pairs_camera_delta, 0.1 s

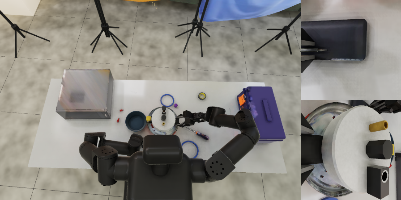R 212 160 1340, -70 23 68, 6 -92 38, 52. L -82 336 1351, -3 37 93, -27 89 -36, 17. Camera 1404, 0 -38 -92

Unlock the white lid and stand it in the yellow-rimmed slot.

R: rotation rx=+0.0 ry=-0.1 rz=+0.0 grip=-41 | L: position x=-1 y=-5 z=-12 rotation rx=-0.6 ry=+0.3 rz=-1.7 grip=+1
